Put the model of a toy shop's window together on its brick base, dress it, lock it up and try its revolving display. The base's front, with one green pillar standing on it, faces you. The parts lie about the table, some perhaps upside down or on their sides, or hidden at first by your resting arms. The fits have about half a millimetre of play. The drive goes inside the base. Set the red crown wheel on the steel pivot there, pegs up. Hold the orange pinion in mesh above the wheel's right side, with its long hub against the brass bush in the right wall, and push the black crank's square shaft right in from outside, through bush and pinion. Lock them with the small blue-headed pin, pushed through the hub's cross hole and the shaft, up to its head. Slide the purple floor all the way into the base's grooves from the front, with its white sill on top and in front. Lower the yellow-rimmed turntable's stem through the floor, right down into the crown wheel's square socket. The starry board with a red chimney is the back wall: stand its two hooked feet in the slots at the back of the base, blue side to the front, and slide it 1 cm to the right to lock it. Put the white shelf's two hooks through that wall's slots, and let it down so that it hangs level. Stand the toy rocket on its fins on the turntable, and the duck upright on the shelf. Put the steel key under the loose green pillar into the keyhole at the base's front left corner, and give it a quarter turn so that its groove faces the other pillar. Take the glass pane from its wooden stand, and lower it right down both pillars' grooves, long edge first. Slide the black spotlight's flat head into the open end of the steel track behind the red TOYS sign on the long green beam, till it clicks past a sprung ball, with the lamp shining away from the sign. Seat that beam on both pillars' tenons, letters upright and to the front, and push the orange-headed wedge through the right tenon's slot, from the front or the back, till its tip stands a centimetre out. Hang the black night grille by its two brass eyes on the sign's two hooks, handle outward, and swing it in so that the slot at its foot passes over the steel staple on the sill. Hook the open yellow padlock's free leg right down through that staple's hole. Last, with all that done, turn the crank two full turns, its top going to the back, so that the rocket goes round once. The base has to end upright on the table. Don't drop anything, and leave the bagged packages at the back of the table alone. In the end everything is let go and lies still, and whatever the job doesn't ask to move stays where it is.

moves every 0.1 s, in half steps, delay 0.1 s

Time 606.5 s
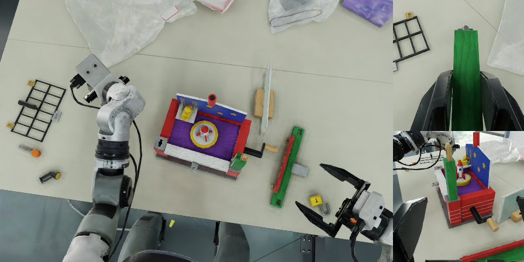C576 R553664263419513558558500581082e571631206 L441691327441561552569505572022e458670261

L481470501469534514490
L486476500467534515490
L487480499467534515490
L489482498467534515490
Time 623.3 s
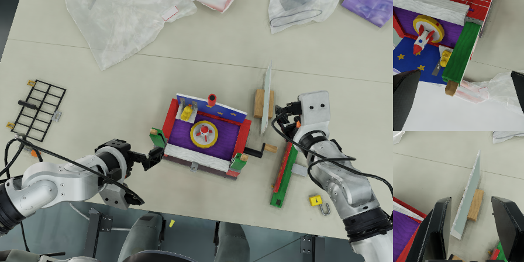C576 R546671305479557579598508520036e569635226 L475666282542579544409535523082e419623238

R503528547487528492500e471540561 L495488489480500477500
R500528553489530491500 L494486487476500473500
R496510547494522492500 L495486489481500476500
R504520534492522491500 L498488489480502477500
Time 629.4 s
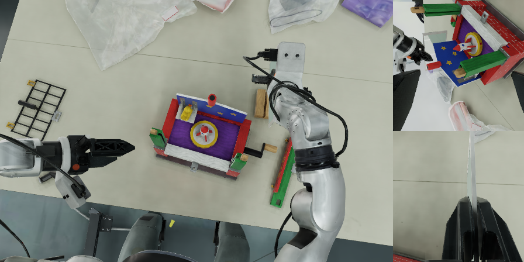C576 R544674324501569572600501497003e551641250 L469657277583554513447584492082e415631234

R450412455494456499498
R445422448493456497498
R442436443495456496498
R439442440495456496498
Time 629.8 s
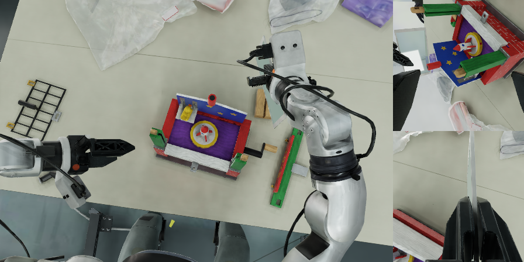C576 R534655317482569570597501524003e552630247 L469657277583554513447584492082e415631234

R440456441496458498498
R444466446496462498498
R457480459496472498498
R455482458498472497498
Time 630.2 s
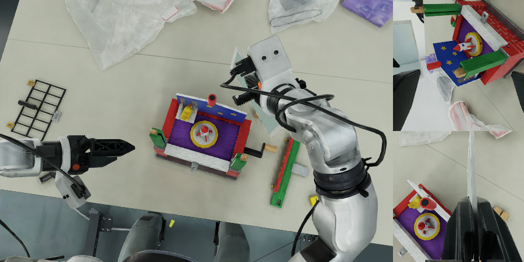C576 R523646308465570562588501548003e553624245 L469657277583554513447584492082e415631234

R452484455499470498498
R457486459499474498498
R451486456498470501498e501482487
R444488454498466501498e499480488
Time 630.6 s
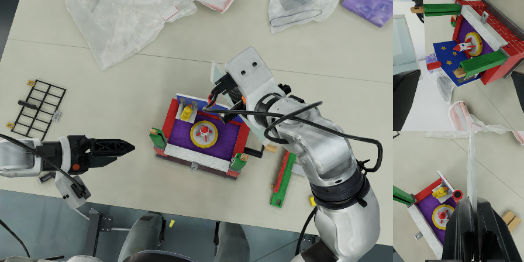C576 R515642300456571556578499563003e553621244 L469657277583554513447584492082e415631234

R455496463498472501498
R454504464496472501498
R451500461498468501498
R445500458498458501498
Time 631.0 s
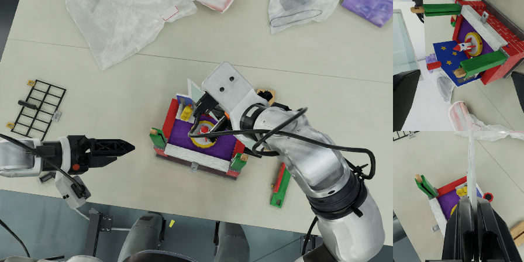C576 R506640292446571545564500577003e552619242 L469657277583554513447584492082e415631234

R450502462500458500498
R469502480500472500498
R477508484500474500498
R478510486500470500498
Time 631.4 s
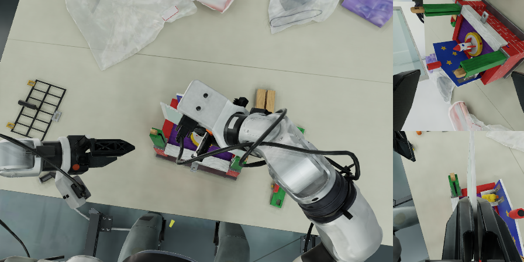C576 R497640285437571530544500590003e551618243 L469657277583554513447584492082e415631234

R480508489500474500498
R491516497500482500498
R496522501500488500498
R499520503501492502498
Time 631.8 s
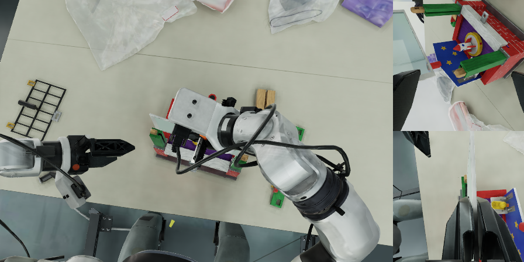C576 R494642282433571521530500596003e551619243 L469657277583554513447584492082e415631234

R502518506
R505518507
R505520507
R505518507
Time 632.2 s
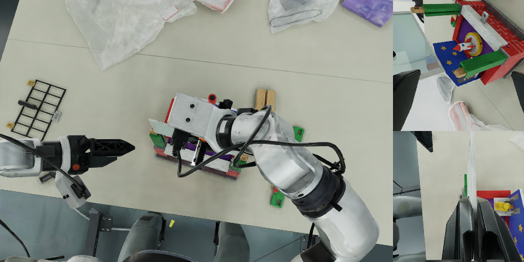C576 R494646282433572520528500596003e552621244 L469657277583554513447584492082e415631234

R501512504
R501504504
R501500504
R503500505
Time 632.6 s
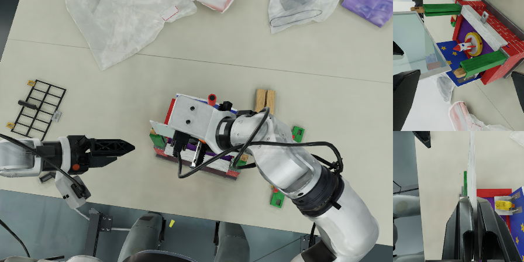C576 R494647282433572519528500596003e552622244 L469657277583554513447584492082e415631234

R503500505
R503500505
R501498504
hold
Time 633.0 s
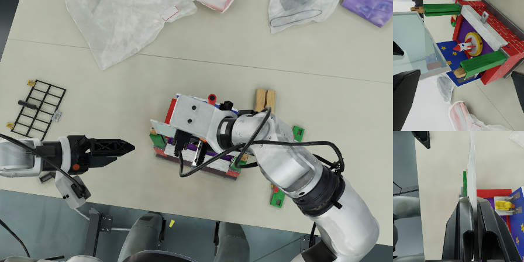C576 R494647283432571520528500596003e553622244 L469657277583554513447584492082e415631234

hold
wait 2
R500502500
R503504501499498498498
R503510501
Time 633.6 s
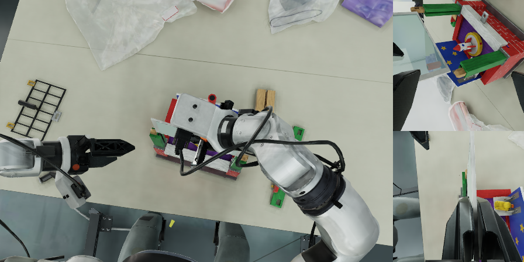C576 R494647283432571520528500596003e553622244 L469657277583554513447584492082e415631234

R503514501
R501514502
R501516502
R501518502
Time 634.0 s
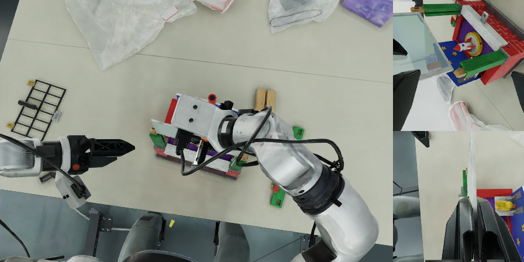C576 R494649283432571519528501596003e553623244 L469657277583554513447584492082e415631234

R502518499
R502510499
hold
hold
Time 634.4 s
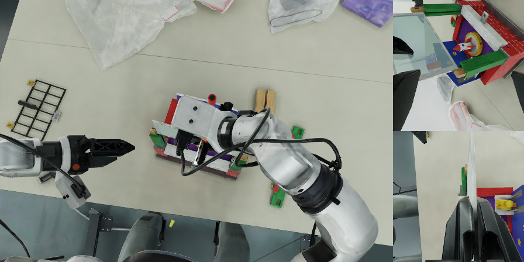C576 R494651283432571519528500596003e553624244 L469657277583554513447584492082e415631234

hold
R502504499
R502506499
R501508497
R501510497
R499512498
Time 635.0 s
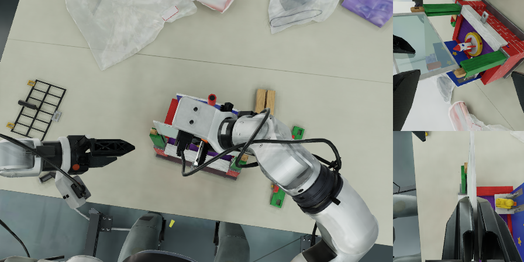C576 R495652283433571519528501596003e554625244 L469657277583554513447584492082e415631234

R499512498
R500516500
R500516500
R500512500
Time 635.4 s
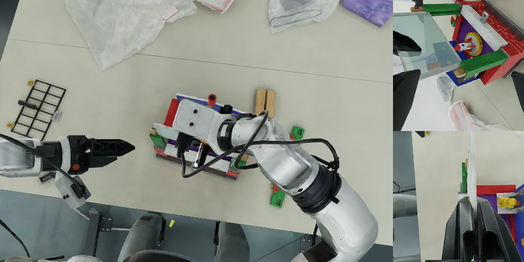C576 R495655283432571519528501596003e554626244 L469657277583554513447584492082e415631234

R500510500
R500512500
R500514500
R500514500
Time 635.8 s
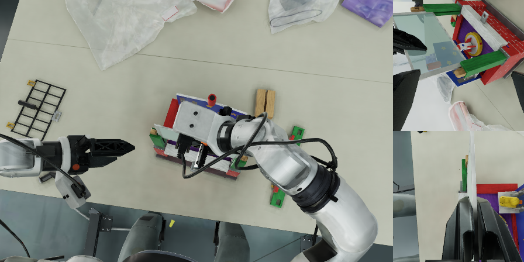C576 R495657283432571519528501596003e555628245 L469657277583554513447584492082e415631234

R500514500
R500514500
R500514500
R500516500
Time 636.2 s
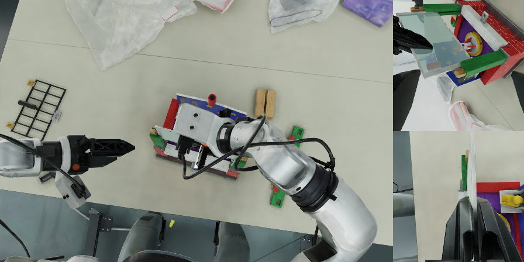C576 R495659283432571519528501596003e555629245 L469657277583554513447584492082e415631234

R500514500
R500514500
R500514500
R500514500
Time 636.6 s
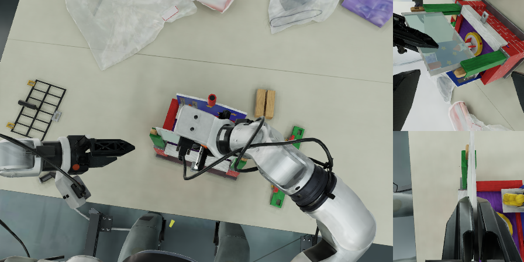C576 R495662283432571519528501596003e556631245 L469657277583554513447584492082e415631234

R500514500
R500516500
R500516500
R500516500
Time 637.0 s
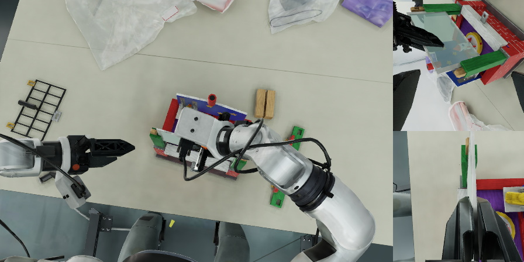C576 R495665283432571519528501596003e556632245 L469657277583554513447584492082e415631234

R500516500
R500516500
R500518500
R500518500
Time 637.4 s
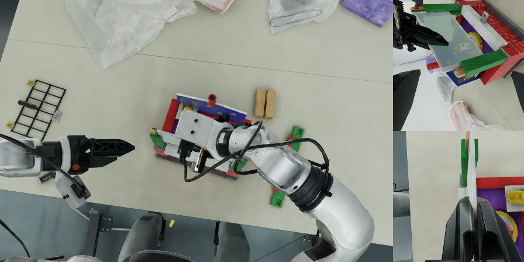C576 R495667283432571519528501596003e557634245 L469657277583554513447584492082e415631234

R500518500
R500520500
R500520500
R500520500
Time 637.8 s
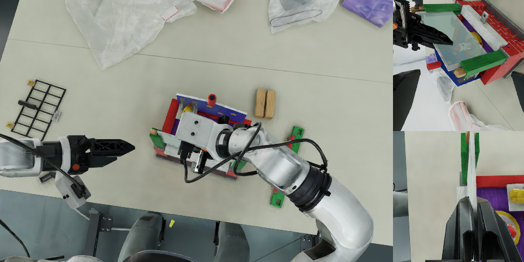C576 R495669283432570519528501596003e557635245 L469657277583554513447584492082e415631234

R500520500
R500522500
R500520500
R500520500
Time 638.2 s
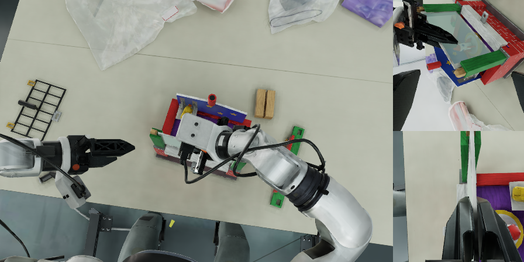C576 R495671283432570519528501596003e557636245 L469657277583554513447584492082e415631234

R500500500
R500500500
hold
hold
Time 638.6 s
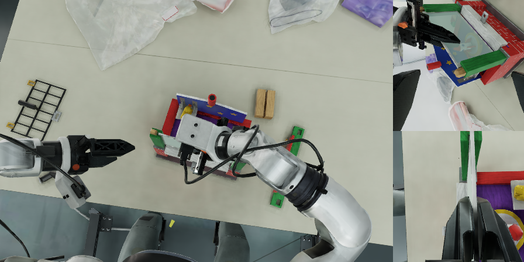C576 R495672283432571519528501596003e557637245 L469657277583554513447584492082e415631234

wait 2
R500500500
R500504500
R500508500
R500512500
R500518500
R500516500
R500512500
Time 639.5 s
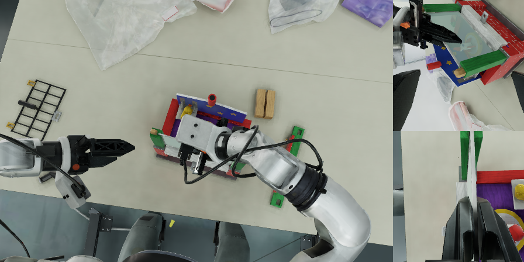C576 R495674283432571519528501596003e557637245 L469657277583554513447584492082e415631234

R500508500
R500508500
R500506500
R500506500
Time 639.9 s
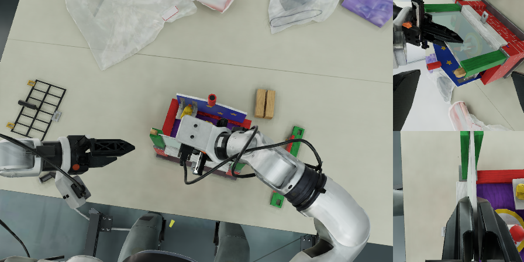C576 R495674283432571519528501596003e557638245 L469657277583554513447584492082e415631234

hold
hold
hold
R500502500500500500514
R500500500500500500514
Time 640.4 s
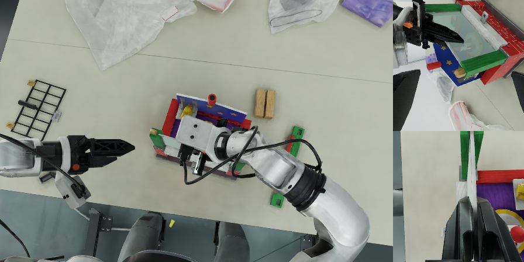C576 R494674283432571519528501596004e557638245 L469657277583554513447584492082e415631234

R499498498498500501511
R499496498
R499496498
R498496497
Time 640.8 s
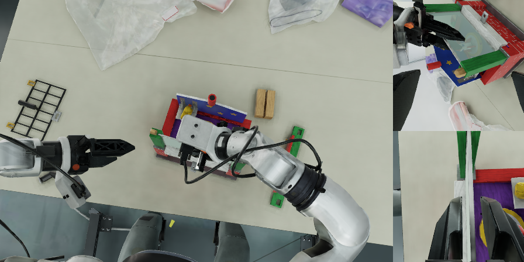C576 R495675283432571520528500596016e557638245 L469657277583554513447584492082e415631234

R498498497
R498498497
R499498498
R499498498
R498480497 L489510512493486507460
R498462497 L477522523486474515460
R499450498 L473524531481466515466
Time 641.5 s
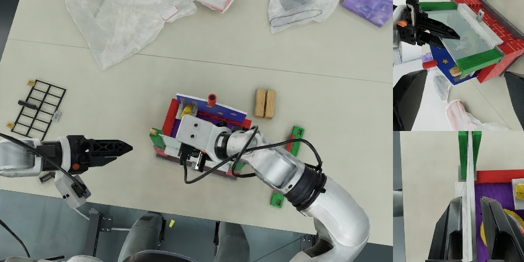C576 R494673283432571519528501596016e557637245 L467659278581557515444582488060e415631234

R502448499 L470526530480464516485
R512458514502508506500 L469526529480464516495
R519466528504514509500 L468526527480464516500
R529470536506522513500 L466528525480464516500
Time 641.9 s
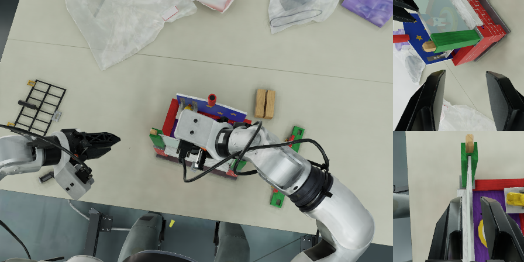C576 R495665284431570521529500596016e557633244 L461664283570568524440573467036e414632232

R533470538507524514500 L467528523480462516500
R548472538509530516500 L466528521480462516500
R554472536509532516500 L466526518480464516500
R565476531507538517500 L465528517481464518500
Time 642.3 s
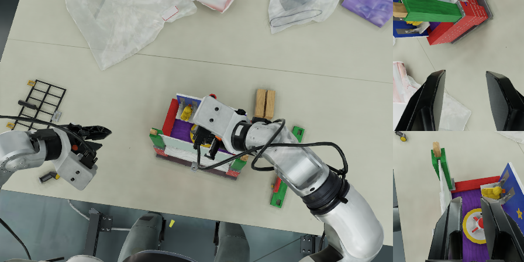C576 R503661290431562536546500589016e561634240 L454670286554579528443559443036e414633232

R567480524506538515500 L466528514481464518500
R572488516505540514519 L465528512481464518500
R571492512506540513519 L464528510479464519500
R569500506503542512512 L461528507479464519500
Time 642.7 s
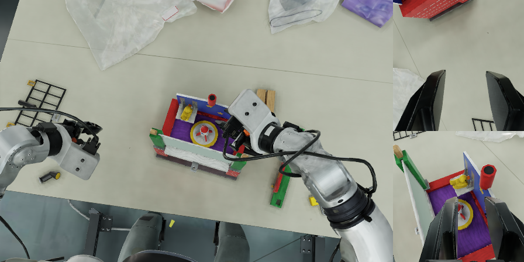C576 R516659294437557554567503575033e567635232 L448674288539588529451546426036e414632233

R568504504502542511500 L462530504479462519500
R565510499501542509500e518514456 L461530500481462518500
R565516496500542507500e516514455 L461530500479464519500
R563518493501542504500 L462530497479464519500
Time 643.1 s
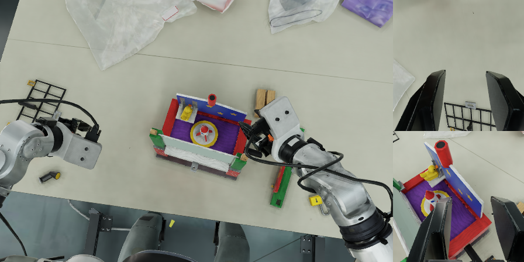C576 R527663294449555566582507557035e570636225 L442679288524594525463533413036e415630235

R563516493502542503500 L461530495480464521500
R558528489497542502500 L457528493482460520500e504502517
R554534487497542502500 L457530491481462518500e505504518
R552542484496542501500 L462518497485464517500
